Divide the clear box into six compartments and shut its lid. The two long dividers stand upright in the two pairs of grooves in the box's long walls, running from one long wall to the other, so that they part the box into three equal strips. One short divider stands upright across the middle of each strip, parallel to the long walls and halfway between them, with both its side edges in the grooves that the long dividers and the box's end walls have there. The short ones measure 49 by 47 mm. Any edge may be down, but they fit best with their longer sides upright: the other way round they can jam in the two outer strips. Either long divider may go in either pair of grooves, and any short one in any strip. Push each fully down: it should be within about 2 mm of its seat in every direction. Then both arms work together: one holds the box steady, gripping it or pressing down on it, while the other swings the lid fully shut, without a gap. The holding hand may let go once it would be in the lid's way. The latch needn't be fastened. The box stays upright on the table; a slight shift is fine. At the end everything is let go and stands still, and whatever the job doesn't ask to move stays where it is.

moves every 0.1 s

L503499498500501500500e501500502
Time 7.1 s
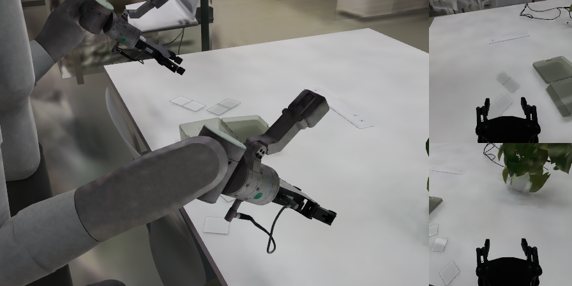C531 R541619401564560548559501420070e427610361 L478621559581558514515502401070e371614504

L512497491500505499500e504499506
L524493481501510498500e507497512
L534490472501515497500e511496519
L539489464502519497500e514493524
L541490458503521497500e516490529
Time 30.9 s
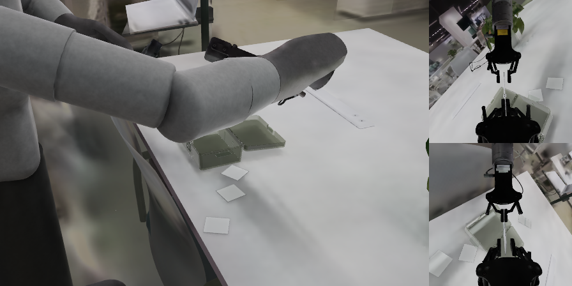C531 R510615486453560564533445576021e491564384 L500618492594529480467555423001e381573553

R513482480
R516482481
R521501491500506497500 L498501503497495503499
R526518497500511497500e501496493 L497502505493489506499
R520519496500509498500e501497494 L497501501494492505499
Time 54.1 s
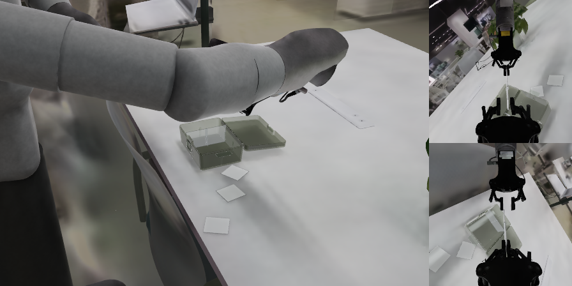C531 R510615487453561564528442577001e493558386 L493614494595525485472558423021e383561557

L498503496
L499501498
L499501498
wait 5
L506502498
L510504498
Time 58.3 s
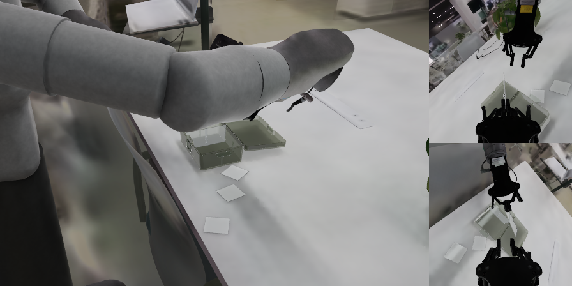C531 R514615476461564565546452575020e493555373 L500619493594535497480546414001e393568553

R499519474492516506500 L499501496490488508499
R500518475492516506500 L500500497490487507499
R498520474492516506500 L500500497490487507499
R498520475492516506500 L499501497490487507499
R498520475492516506500 L500501497490487507499
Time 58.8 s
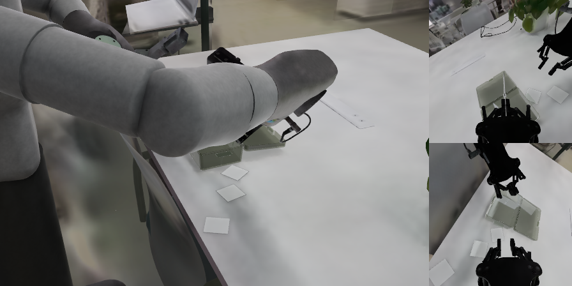C531 R514624465473570566570468563020e490554359 L499620492586549512497528404001e400574549

R498519475492516506500 L500502497490487508499
R498519475492516506500 L501502499491487507499
R498518477492514505500 L501502500492488506499e509515488
R498512484495509503500 L501502500494492504499e505512491
R499505493498504501500e496505493 L500503500493491505499
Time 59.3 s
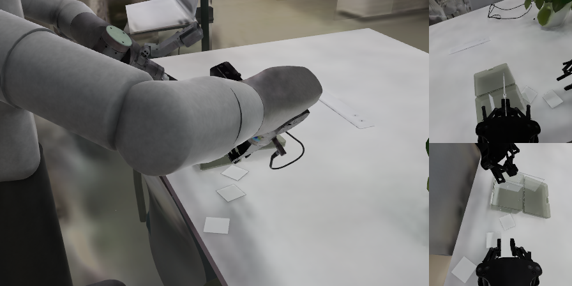C531 R513631456482576562585480549020e487554351 L498622491576561520514514402001e406578544

R500502497e497505497 L499505501491488508499
R499502498 L501505500490486508499
R500502498 L501506501491486507499e546435505
R500501498 L506501509498490503499e531453502
L507502506500495501499
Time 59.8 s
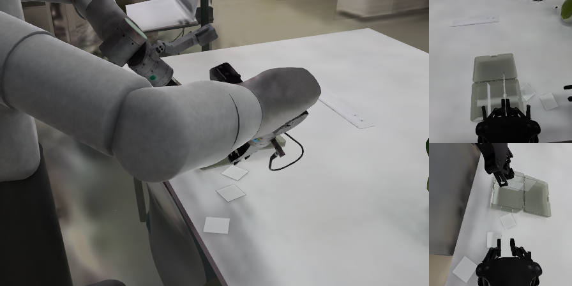C531 R513631455482576562585481548020e486555350 L498626491564573524532503405001e419564543

L502508502499497502499
L501507502498497502499
L500507501498497501499e506489499
L500506501498497501499e508486499
L501505503500498501499
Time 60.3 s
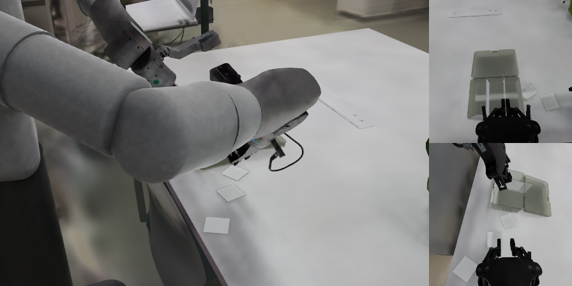C531 R513631455482576562585481548020e486555350 L498629491560576524536501407001e421562542

L502505502499498501499
L501504501
L500502501e504493499
Le504493499
L502499502
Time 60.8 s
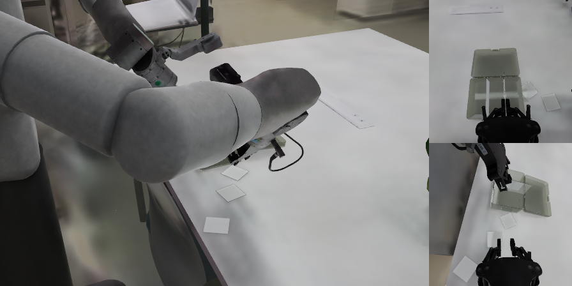C531 R513631455482576562585481548020e486555350 L498630491559577524537500407001e423560542

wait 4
L501500501
L502501501499499500499
L502505500
L500508500e506489498
L499507500e508485498
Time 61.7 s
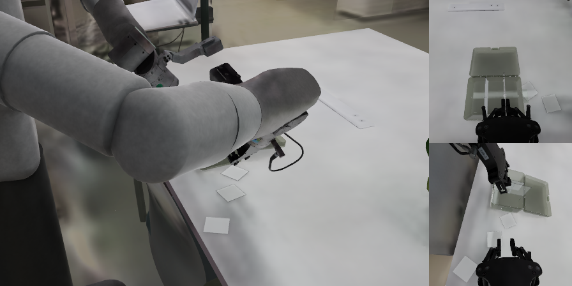C531 R513631455482576562585481548020e486555350 L498633491559577524538499408001e424559542

L501504502
L501505501
L500506500
L499507500e506490497
L499508500e507487496
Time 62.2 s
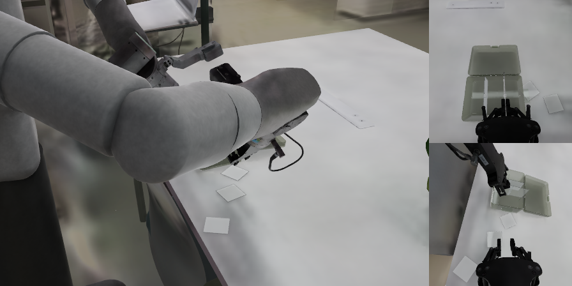C531 R513631455482576562585481548020e486555350 L498635491559577524538499408001e426556540

L501504502
L500502502
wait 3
L500501500
L500502500
L500504500
L500505500e505492497
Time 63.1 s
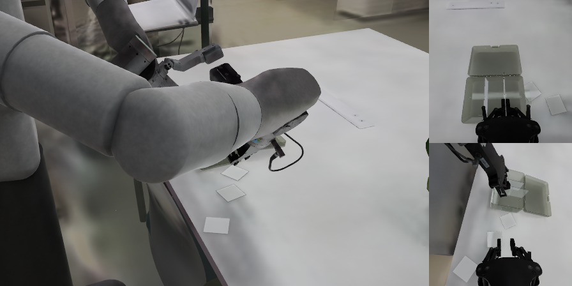C531 R513631455482576562585481548020e486555350 L498637491559577524538499408001e427554540

L499506500e506491496
L501504501
L500504500
L500503500
L499502500
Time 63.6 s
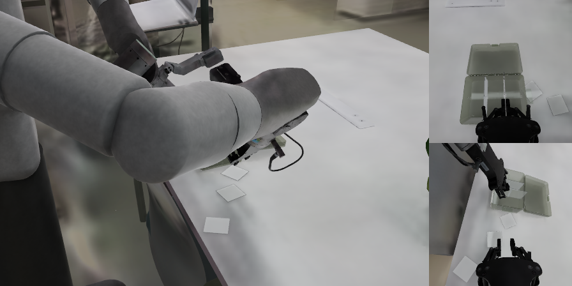C531 R513631455482576562585481548020e486555350 L498639491559577524538500408001e429553538

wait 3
L499505500
L500508500
L500508500
L500507500
L499507499e504495496
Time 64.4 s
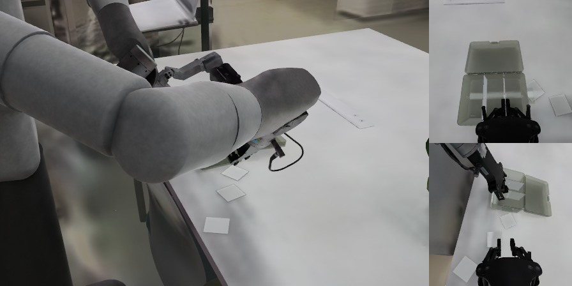C531 R513631455482576562585481548020e486555350 L498642491559577524538499408001e429554538

L499505499e505493496
L501502501
L502503501
L501502501
hold
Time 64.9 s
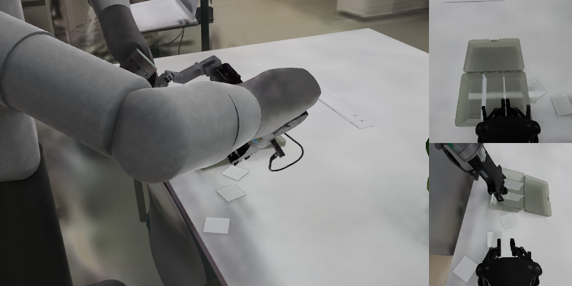C531 R513631455482576562585481548020e486555350 L498644491559577524538500408001e430553537

hold
hold
L500501500500500500514
L500501500500500500513
L500500500500500500510
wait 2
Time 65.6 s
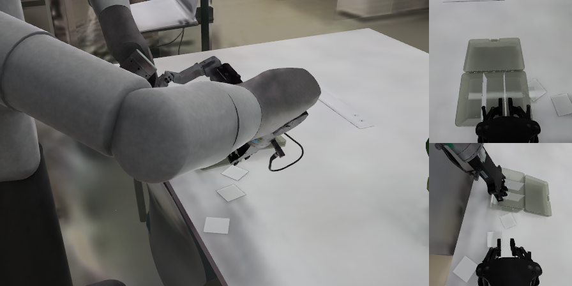C531 R513631455482576562585481548020e486555350 L498644491559577524538500408013e430553537

hold
hold
R499515496496498504540 L497489498
R498527492492497507540 L495480497
R497527494492498507528 L496478497
R496521499494498505510 L500486498499504500507
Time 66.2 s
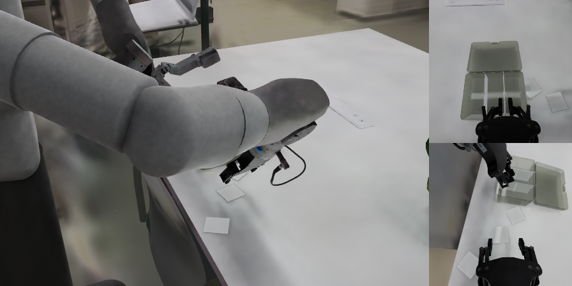C531 R513640452474580554585492552059e488557355 L497638490559577523537499407014e429550538

R497519501496498503500 L502492498499506501508
R496517502498498502500 L502494500499505501505
R497514501498499502500 L502495499499504500500
R497511500 L502496500499503500500
R497508501 L501497500500503500500
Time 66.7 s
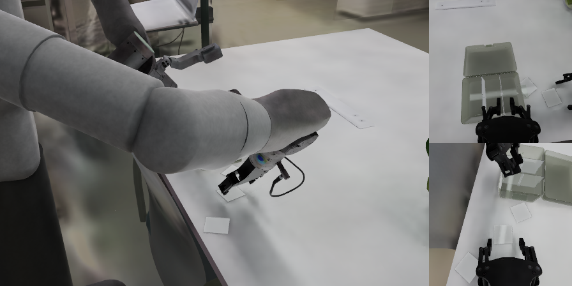C531 R512646452471581551585497553061e489560360 L498636490560578517530498405020e427547540

R497508501499499501500 L501497500500503500500
R498507501 L500498499
R498507501499499501500 L500498500500502500500
R498507501 L500498500500503501500
R498505501499499501500 L501498501
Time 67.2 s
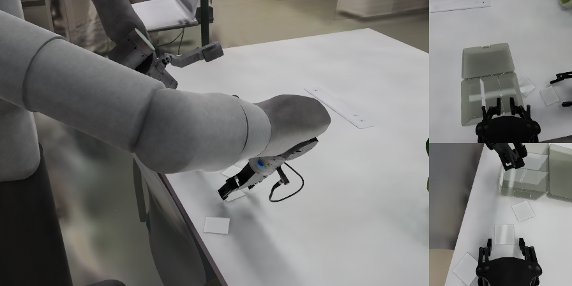C531 R511649452470581550584499554061e489561361 L498635489560578514525498403020e426546541

R498503501 L501499501
R498501502
R498500502
R498501501
R499500501
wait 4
R500503500500500500495
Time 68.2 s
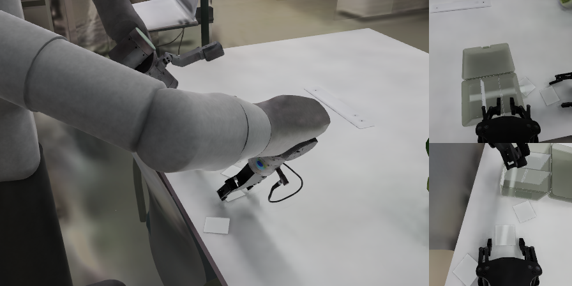C531 R511650452469581549584499554060e489562362 L498635489560579514525498403020e426546541

R500505500500500500495
R499504500500500500495
R500505500
R500506500
R500507500
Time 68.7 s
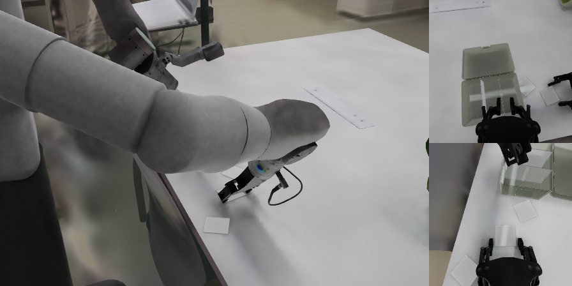C531 R511652452469581549584499554055e489563363 L498635489560579514525498403020e426546541

R500506500
R500503500499500500495
R500503499499500500495
R500503499500500500495
R500502499500501499495
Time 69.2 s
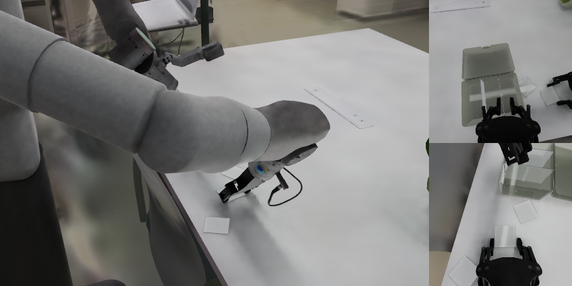C531 R511653453469581549584499555050e489563364 L498635489560579514525498403020e426546541

R500503498499501499495
R500503497499500500495
R501503497499500500495
R501503497499500500495
R500503497499500500495
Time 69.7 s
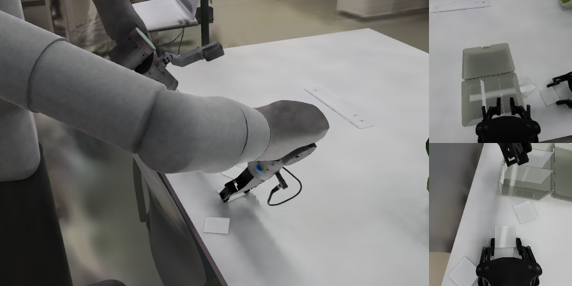C531 R511653453469581549584499555047e489563364 L498635489560579514525498403020e426546541

R500503497499501500509
R501503497
R500503497
R500503497
R500503497
R500503497
R500503497
R500503497
R500503497
R500503497
R500503497
R500503497
R500503497
R500493497
R500483497
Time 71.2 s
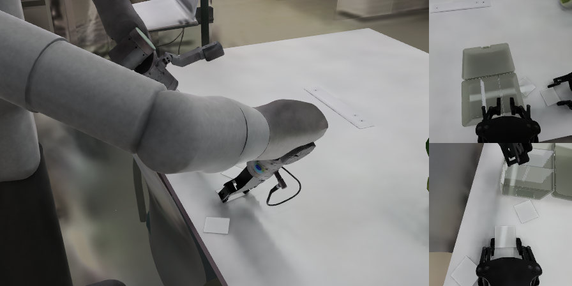C531 R510652452469582549584500554048e489562363 L498635489560579514525498403020e426546541

R502471499500500499500
R504464502502500498500
R504467504504499494500
R504473504505498491500
R502480504505498490500
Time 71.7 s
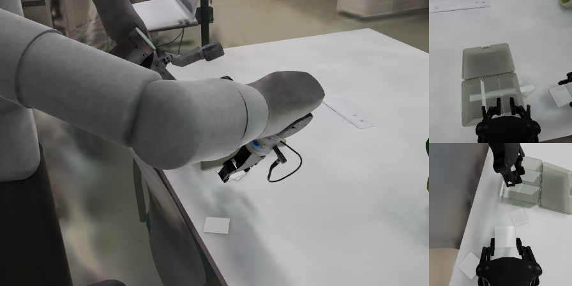C531 R511638454475582552582490556048e489556356 L498635489560579514525498403020e426546541

R503484505505499490500
R502487505506498490500e494500486
R502488505506498490500e494502486
R500490504506499491500
R500491504505498491500
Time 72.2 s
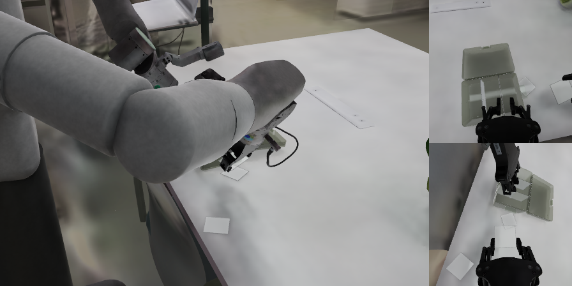C531 R512633457488580559577470556048e486556350 L498635489560579514525498403020e426546541

R500492504505498491500
R501491505506498490500
R500492504505498490500
R500493504505498491500
R500494504505498491500 L503494497498508501500
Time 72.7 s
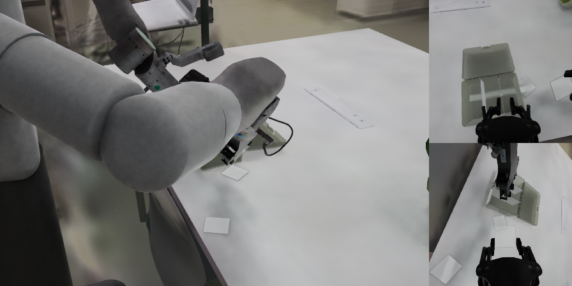C531 R513629460500575566568451556048e484555346 L498635489560579512523497403020e425545542

R500495503505499491500 L506489495497515502500
R499495504506499491500 L508485500497517501500e480490515
R499495504505498491500 L508486500497517501500e481491513
R499495503505498491500 L509485501497516502500
R500494504505498490500 L510484499498517501500
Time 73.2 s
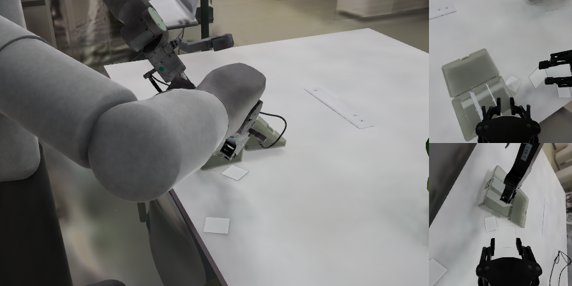C531 R513626462510567573556435552048e482556343 L501628485557581487490491401020e418540547

R500496503505498491500 L510484500498517501500
R500496504505498491500e494507494 L509486500497517502500
R500496504505498491500e494508495 L510486501497516502500
R499496504506499491500 L509486501498516502500
R499496504506499491500 L509487500498517501500
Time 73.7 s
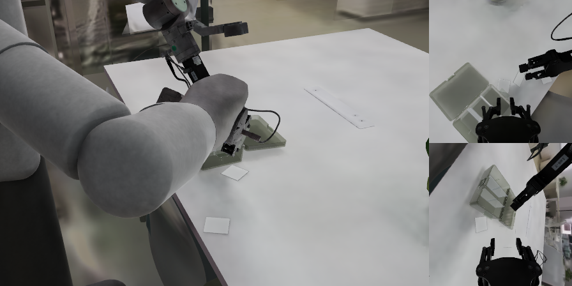C531 R513624465519557580541421547048e480558341 L505621483546582465459485410020e417534547

R499497504505498491500 L509487499498517501500
R500497504504498491500 L509488500498516502500
R500496504505498491500 L510487499498517502500
R500496504505498491500 L509488499498517502500
R499497503504499492500 L509489499498515502500
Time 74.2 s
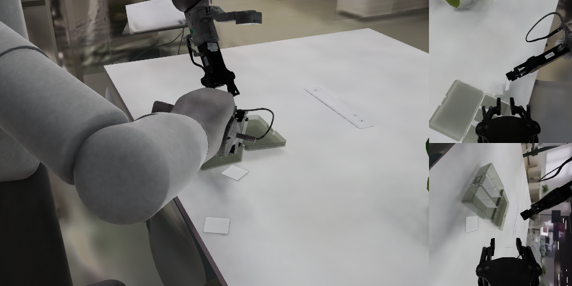C531 R514621467525546585524412541048e479560340 L508614481528581448433478429020e422531543

R500498502503500495500 L507493501499509501500
R499498503503499496500 L506495501499507501500e509502493
R499498503503499496500 L504496500499508501500
R499499502502499496500 L505496498499507501500
R500499502502499496500 L503497498499507501500
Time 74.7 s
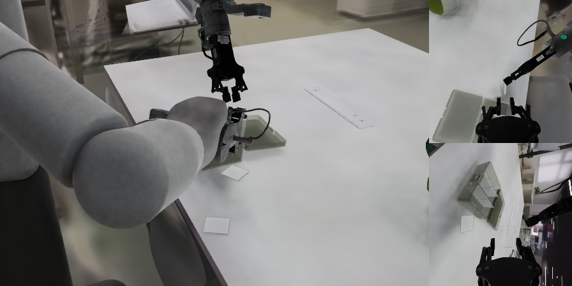C531 R514621468527540588516408537048e479561340 L511610480519580443423475441020e427530538

R500498502502500497500 L502498500499506500500
R500497503503499495500 L502500501
R500496505504498492500 L500503501
R500498504503499495500 L499503500
R499500502 L499503501
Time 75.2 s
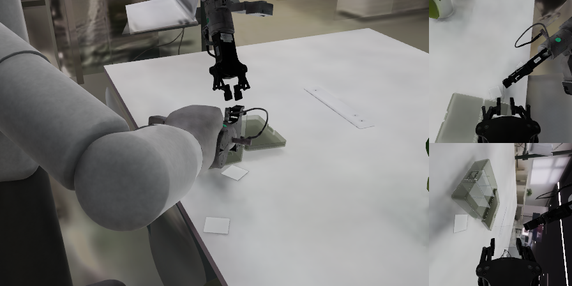C531 R514619470529533590508406532048e479562341 L512609480517579441421475444020e429530537

L499503501
L499503501
L499502500
hold
hold
L502507495500501500500
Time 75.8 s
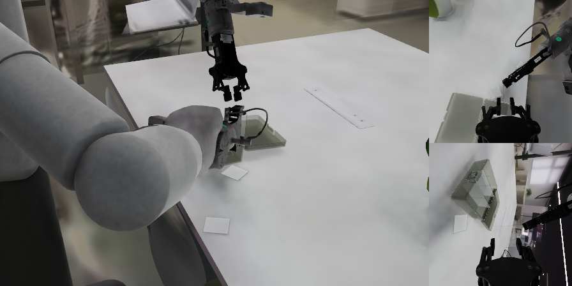C531 R514619470529533590508406532048e479562341 L512610480516579441421475444020e429531537

L504511492
L504512491500502500500
L504509493
L503507495500502500500
L502504497
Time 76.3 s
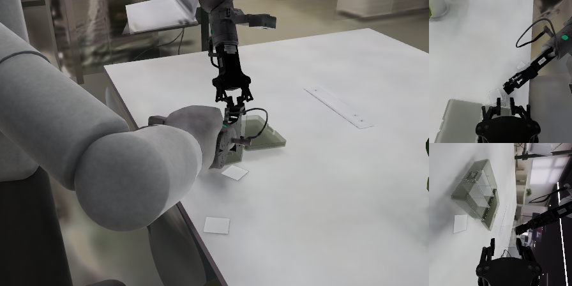C531 R514619470529533590508406532048e479562341 L513615476515579441419475447020e432534534

L501504497
L501504497
L501505496
L502504496
L502504496
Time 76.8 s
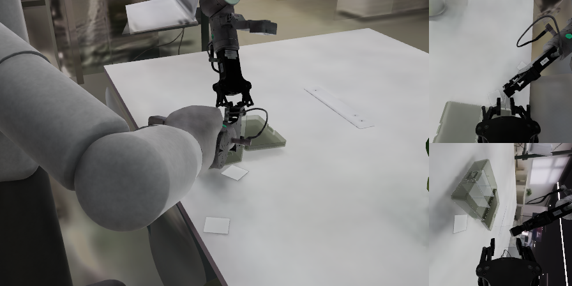C531 R514619470529533590508406532048e479562341 L513617475514580441419475447020e433535533

L502501498499499499479
L501500499499499499479
L500499499499500500489
hold
hold
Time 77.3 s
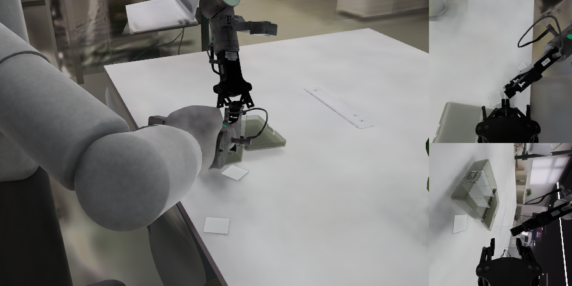C531 R514619470529533590508406532048e479562341 L514618474515579441419475446001e434535533

hold
hold
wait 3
R500500500500500500514
R500500500500500500510
R500500500500500500506
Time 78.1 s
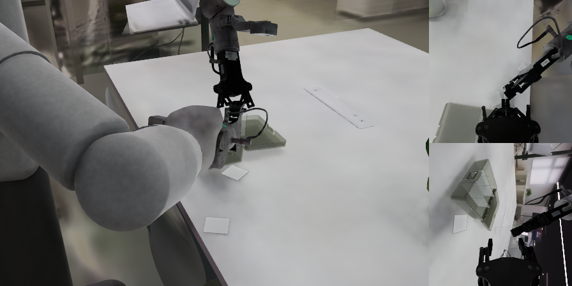C531 R514619470529533590508406532058e478562341 L514618474515579440419475447001e434535533

hold
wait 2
R497496489
R493492477
R493497485499502504500 L492502514504502499500
R492504499498504507500 L485504527507504498500
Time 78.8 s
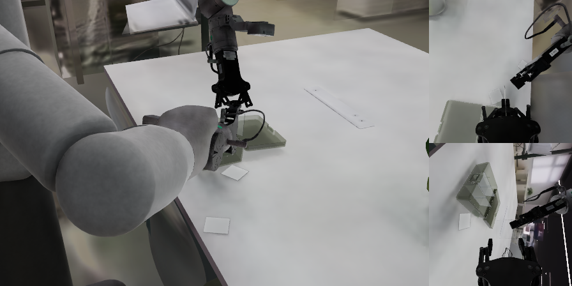C531 R512618465529535589512406533058e476560337 L512618477515581443418478447001e432534534

R489506509498505509500 L482504533508505497500
R491504508499503506500 L488502521505503498500
R491503508499502506500 L487502520505503498500
R492506508498504508500 L484504527507505498500
R489506511498504509500 L482505533508505498500
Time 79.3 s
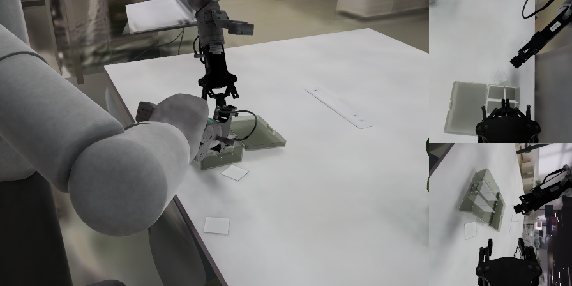C531 R508621469531542585527410534058e478562340 L504620491514586452413487452001e426530540

R491504508499502506500 L488502521505503498500
R492503508499502505500 L487503520505503498500e486501511
R491506508498504508500 L485506526507505497500e483502513
R489505510499504508500 L484507526506504498500
R491503508499502506500 L487505519504503499500
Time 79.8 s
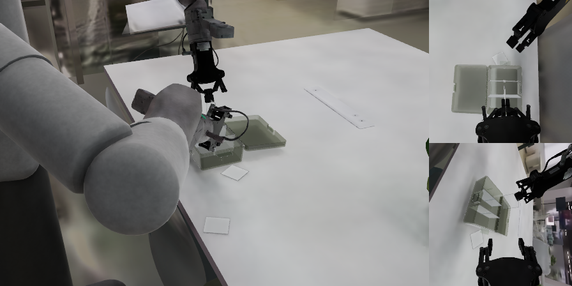C531 R503624473530548582540415535058e479565344 L498623503515590460410496457001e419530545

R493503507499502505500 L491507514503502499500
R495503506499502505500 L493510512503502499500
R493503506499502505500 L493512510503502499500
R495502504500502503500e498508503 L494510508e494510506
R495502504500501503500e498507502 L494509506501501500500e494511506
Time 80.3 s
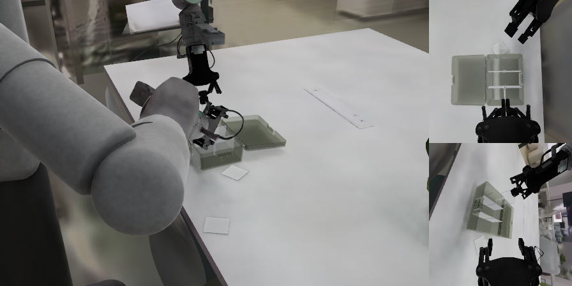C531 R501625475530551581547419534058e480567346 L495628509515592464408499460001e416531547

R496504502499501503500 L496506503
R498502502 L497505502501501500500
R498501502500501502500 L497504502
R498501502 L497505503501501500500
R498502502500501502500 L497506504
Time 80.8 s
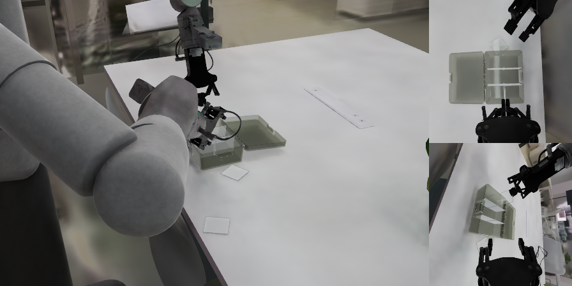C531 R500625476529552580551421534058e480569347 L494630511515592465408500461001e415532548

R499502502 L497505503501501499500
L498503503
L498501500
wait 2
L500502500
L500504500
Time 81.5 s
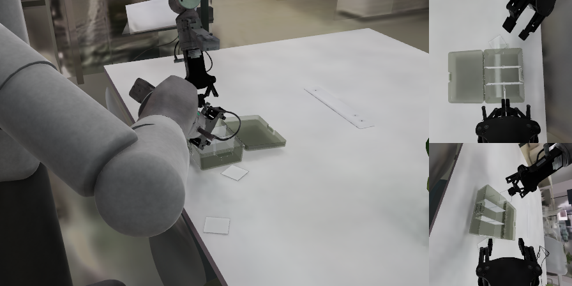C531 R500626477529553580551421534058e480569348 L493631511515592465408501462001e414533548

L500505500
L500505500
L500505500
L500507500
L500507500
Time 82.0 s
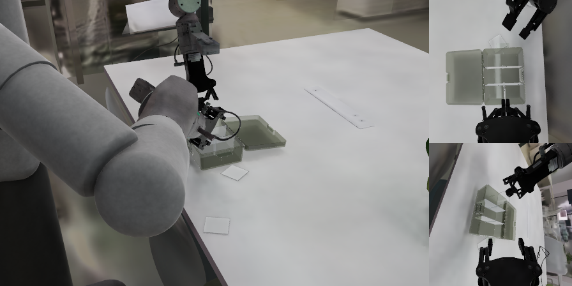C531 R500626477529553580551421534058e480569348 L493633511515592465408501462001e415534548

L500504501
Le499506502
Le499506502
hold
hold
